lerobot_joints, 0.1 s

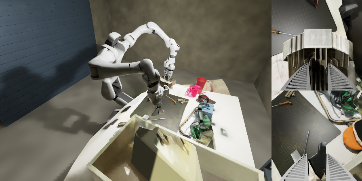R joints 59 -80 -123 -107 54 -71 56, 326 -336 225, 12 31 -94, 67 -73 -16, 44. L joints -68 55 162 -100 -27 -12 -61, 298 314 138, -8 -13 -99, -86 51 0, 43. Base. Camera 423 -1083 900, -28 78 -56, 94 34 0
{"right_j1.pos": 59.0, "right_j2.pos": -80.3, "right_j3.pos": -122.9, "right_j4.pos": -107.4, "right_j5.pos": 53.7, "right_j6.pos": -70.6, "right_j7.pos": 55.8, "right_grip.pos": 36, "left_j1.pos": -68.5, "left_j2.pos": 54.9, "left_j3.pos": 161.8, "left_j4.pos": -100.1, "left_j5.pos": -26.7, "left_j6.pos": -11.7, "left_j7.pos": -60.7, "left_grip.pos": 36, "forward.pos": 0.0, "left.pos": 0.0, "turn_left.pos": 0.0}

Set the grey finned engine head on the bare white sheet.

{"right_j1.pos": 59.0, "right_j2.pos": -80.3, "right_j3.pos": -122.9, "right_j4.pos": -107.4, "right_j5.pos": 53.7, "right_j6.pos": -70.6, "right_j7.pos": 55.8, "right_grip.pos": 31, "left_j1.pos": -66.8, "left_j2.pos": 60.7, "left_j3.pos": 159.6, "left_j4.pos": -97.1, "left_j5.pos": -21.5, "left_j6.pos": -14.6, "left_j7.pos": -63.2, "left_grip.pos": 0, "forward.pos": -0.1, "left.pos": 0.3, "turn_left.pos": 0.0}
